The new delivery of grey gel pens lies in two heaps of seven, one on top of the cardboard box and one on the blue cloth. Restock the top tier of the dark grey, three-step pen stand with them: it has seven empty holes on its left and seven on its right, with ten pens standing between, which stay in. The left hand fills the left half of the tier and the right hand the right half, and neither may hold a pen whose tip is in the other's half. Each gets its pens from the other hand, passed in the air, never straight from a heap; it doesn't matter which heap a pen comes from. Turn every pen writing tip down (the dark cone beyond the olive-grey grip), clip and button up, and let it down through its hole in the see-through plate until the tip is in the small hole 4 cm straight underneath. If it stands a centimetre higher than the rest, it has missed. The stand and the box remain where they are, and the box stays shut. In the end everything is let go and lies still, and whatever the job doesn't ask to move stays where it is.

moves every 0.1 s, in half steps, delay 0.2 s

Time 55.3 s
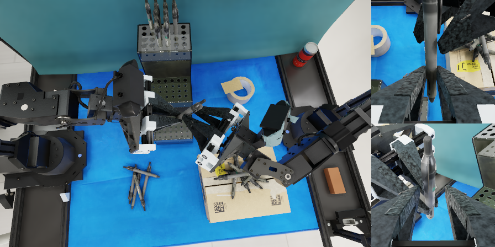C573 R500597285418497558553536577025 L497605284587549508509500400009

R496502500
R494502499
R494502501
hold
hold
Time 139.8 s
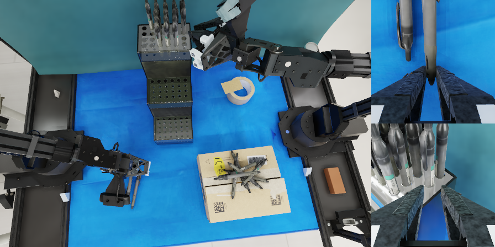C573 R503602340430532564568500574017 L451689264499600498400499509008

R500504496
hold
hold
hold
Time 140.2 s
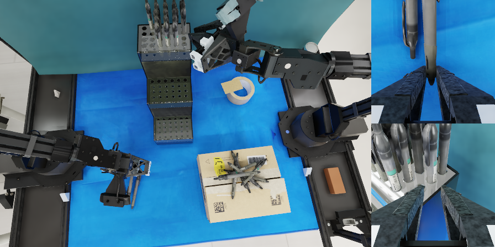C573 R503603339430533564568500574017 L452688263500600498400500509008

R500502482 L502488500
R500500464 L502476500
R500500446 L512464503499490494492
R499502439 L522456505497480488492
R498506447502500502500 L533454508496470483492
R495504455502502504500 L539458513496464481492
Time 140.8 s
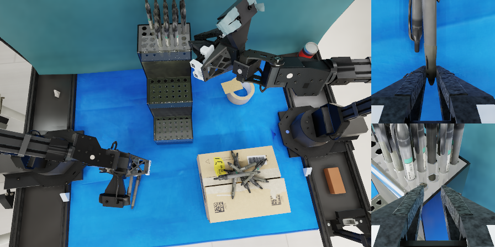C573 R503603332430533564568501574017 L453683263502600498400503505008

R496510461502502504500 L542458517494460479492
R494510463 L542456517495460477492
R493514461502502502500 L542454519493460475492
R493512461504502502500 L542452517491462477492
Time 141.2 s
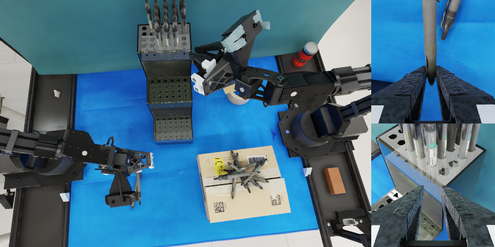C573 R503603324429531564568505573017 L460675264514599497402514483008

R493512459504502504500 L542450519491462477492
R494510461504500504500 L540448521489460477492
R494510461504500504500 L540446521489462475492
R496508461503500506500 L538444521487462476492
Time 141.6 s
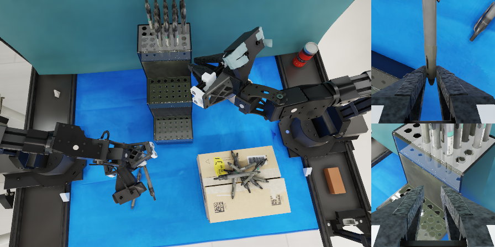C573 R503603317429528564569508572017 L466667266529596496412525460008

R497508459503500506505 L538442523487462476492
R497506459505500507505 L535440524485462474492
R499506460505500507500 L533440524485464474492
R499504460505500507500 L531436524485464474492
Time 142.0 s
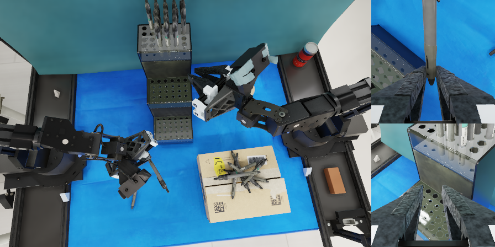C573 R503603310427524564568512572020 L472658269542591497428532438008

R499504460503500506500 L531434524483464474492
R499504460503498508500 L529432526483466474492
R501502460505498509500 L525432527481466474492
R501502460505498509500 L523430527481466474492
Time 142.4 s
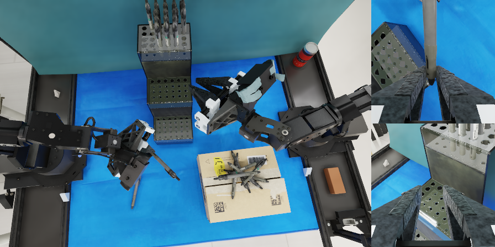C573 R504603303426519564567516572021 L476647272555583498448533421008

R503500458505498509500 L523428525479466473492
R503500460505498509500 L521428527479468473492
R505500460503498510500 L517426526479470473492
R505500460503498510500 L517426528477470471492
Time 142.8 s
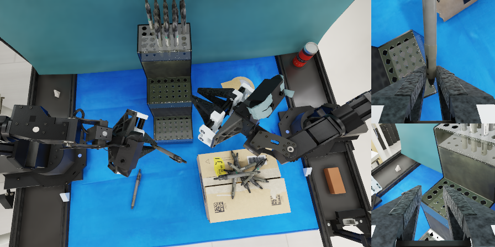C573 R505601296424514563565521573021 L479636275567574501471527408008

R505500458505498511505 L515422528477470471492
R505500458505496511505 L511422527477470471492
R507500461505496511500 L509424527477474471492
R507496461503496510500 L507424527477474471492
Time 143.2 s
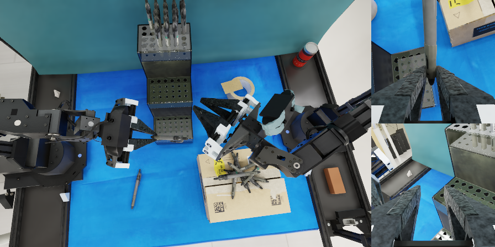C573 R506600290422508562562526574024 L481623278577563504492516402008

R508498463503498510500 L525436527480480478492
R509498461503496510500 L544450521488486484492
R508496463503496512500 L566470520495492491492
R506498464503496512500 L577484517
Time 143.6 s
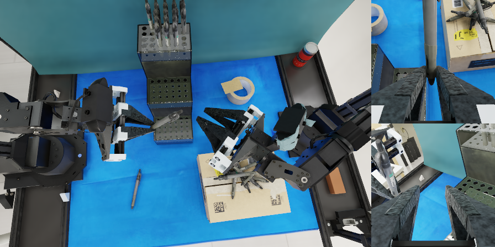C573 R508599283420502560558532575026 L482611281585552507507502400008

R505500478503498506500 L557492515
R487502492506498503500 L539496511
R473502505 L529496509
R464502518 L521500509
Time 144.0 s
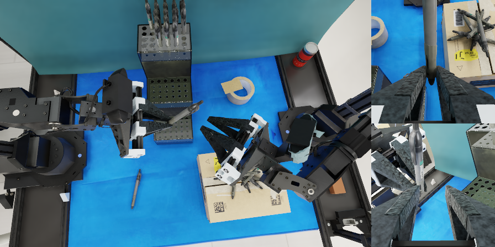C573 R510597279419497558554536576026 L492608283586550507509500400008

R461500526 L513498510
R465496526 L509498507
R469496523 L509498509
R474494517 L509498507
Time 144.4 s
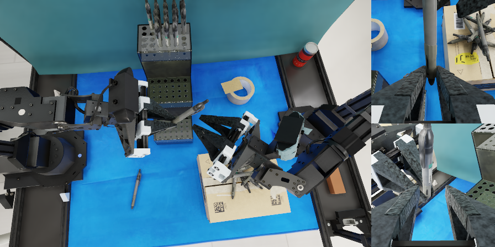C573 R505598280418497557553535578026 L494608283586550507509500400008

R480496512 L509496507
R484494512 L507500507
R482496514 L503502506
R480494516 L502498504
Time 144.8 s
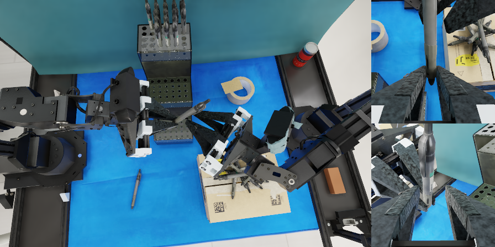C573 R502598282418496557553534578026 L495608283586550508509500400008

R478494516
R482494512
R489496509
R493496507
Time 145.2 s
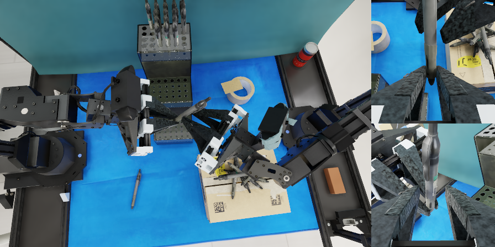C573 R500598284418496557553535578026 L495608284586550508510500400008

R493496507
R493494505
R493494505
R495496507
R498500504
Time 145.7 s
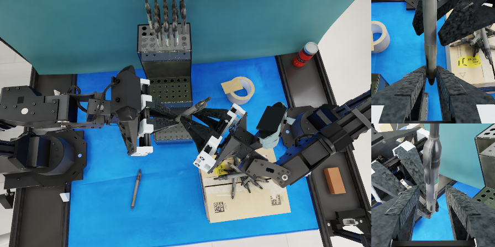C573 R499598284418496557553535578026 L495608284586550508510500400008

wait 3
R500498500500500502500
R502492500498500504500
R502494498
R502494498496500504500
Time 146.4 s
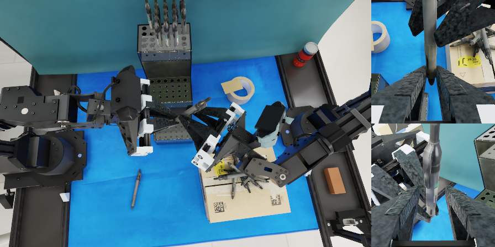C573 R499597285419495558553535577026 L495608284586550508510500400008

R502494498
hold
hold
hold
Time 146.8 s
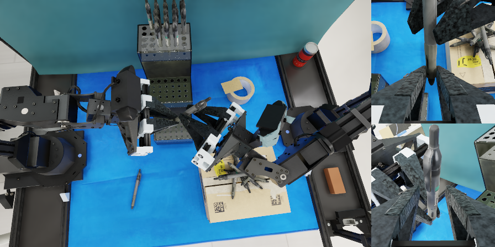C573 R499596285419495558553536577026 L495608284586550508510500400008

hold
hold
R502498500500500500474
R502498500500500500474
R502496498500498500487
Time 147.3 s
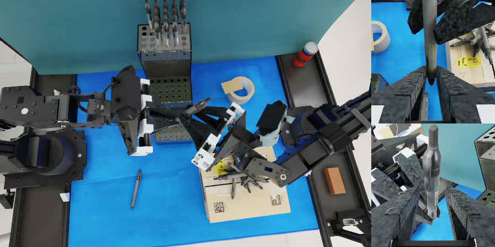C573 R499596285419495558553537577019 L495608284586550508510500400008

R502498500500500500493
R502500500500500500493
R500498500500498502493
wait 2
L500500500500500500515
L500502500500500500515
L500502500500500500512
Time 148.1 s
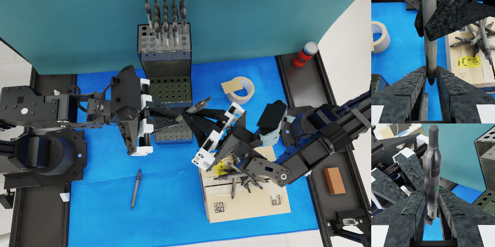C573 R499596285419495558553537576008 L495608284587549508510500400009

R500506502
R500506500
R500504500
hold
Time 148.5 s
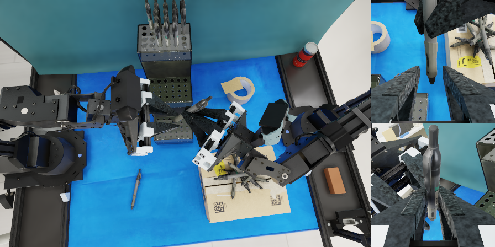C573 R499595285418494558552538577008 L495608284587549508510500400022

R498504500 L486494498
L472486497
R499502508500502496493 L459488489494498503500
R498502514501504494493 L454500482487498509500
R498502530501508488493 L469534470478494516500
R497498546502510486493 L485562460467492520500
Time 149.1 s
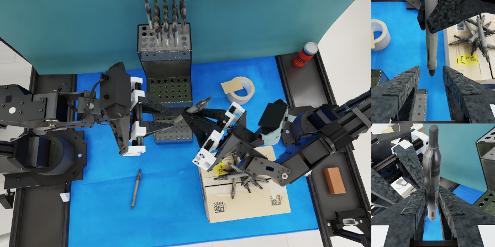C573 R499596285418495558552537577008 L491605283586550508511498401022

R498492552500510486493 L493578453467490524500
R498488554498510486493 L495584453467488526500
R498488552496508485493 L492588451468486529500
R500486552496508485493 L489588452468486529500
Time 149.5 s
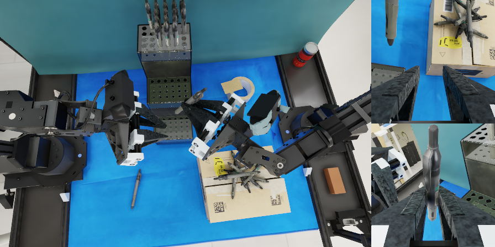C573 R498598292421502561559529575008 L488613277580559503518480404022

R500486552498508486493 L485586452470486529500
R500484552498506486493 L483584454472484529500
R502484553496506485493 L477584453474482531500
R504484553496504485493 L473584453476482531500
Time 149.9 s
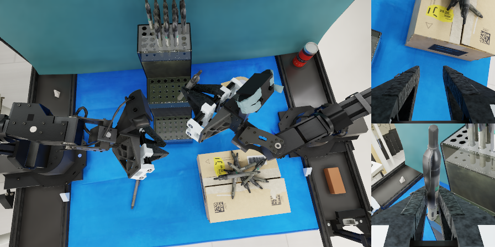C573 R499598299424510565565523573008 L487625270572570498530466411022

R506480555496504485493 L469580454478480532500
R504480555496502485493 L467582456478478534500
R506478555495502487493 L463580457480478534500
R508476553495500487493 L459580459484476534500
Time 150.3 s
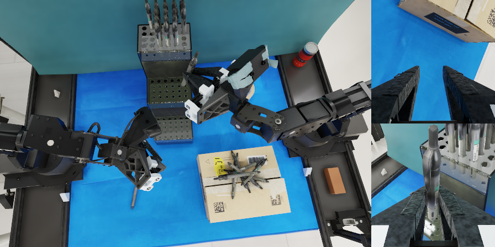C573 R499597310428520567569514571008 L484639261558581493550458425022

R508472551495500489493 L456578461486474535500
R508470551495498489493 L452576460488476535500
R510468552497496492493 L450574466490474533500
R510466550497496494493 L445570467492474533500
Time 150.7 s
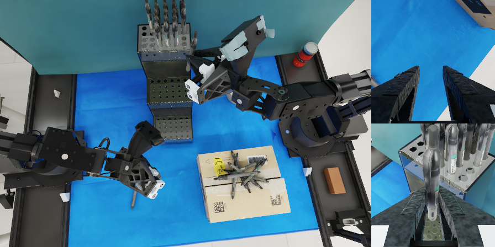C573 R501596319431528567571506571008 L478651254543590491570460440022

R512462550496496496493 L443568469494472534500
R511460546498494496493 L439566471496472534500
R505466543498494498493 L437564474500470534500
R496472538 L440558477502474530500
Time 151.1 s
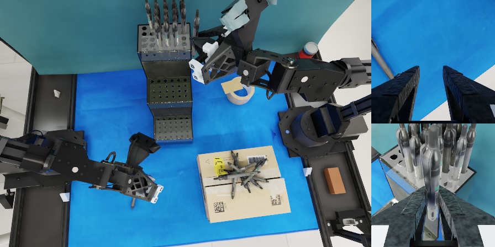C573 R503592328431533565569501572008 L471662248528596492586471458022

R493478529498498502493 L451544486503482525500
R483488524 L457536491504486521500
R475496521 L458534495504486519500
R472504519 L460530495504486517500
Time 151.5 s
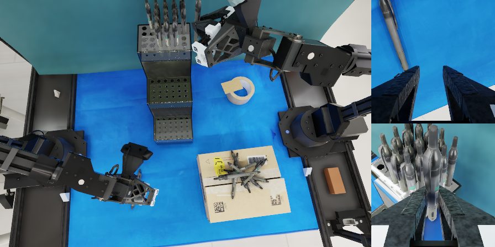C573 R504589334431535564568499574008 L463670244515599494595484472022

R474502517 L462526496504488515500
R478502514 L468522496504492515500
R483498508 L472518499505496513500
R485498510 L474516501505496511500
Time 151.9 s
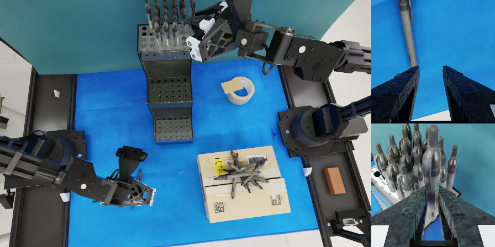C573 R501590337431535563568500574008 L460674243509600496598491481022

R483496510 L474516501505494511500
R482498514 L470518500505494511500
R480498514 L470518500505494511500
R485496508 L473516503505496511500
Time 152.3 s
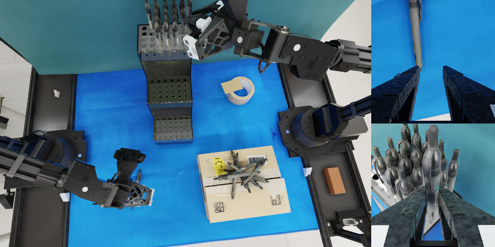C573 R500590338431535563567500574008 L458675242505600497599494485022

R487496505 L479512504503500508500
R492492503 L483510504503500506500
R492494503 L486508502
R492492503 L483506504
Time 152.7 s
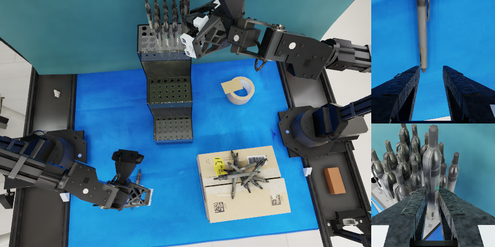C573 R499591339431535563567500574008 L456676242503600498599497487022

R492494503 L485506504
R494494501 L488506503
R496496500 L492504503
L496500502
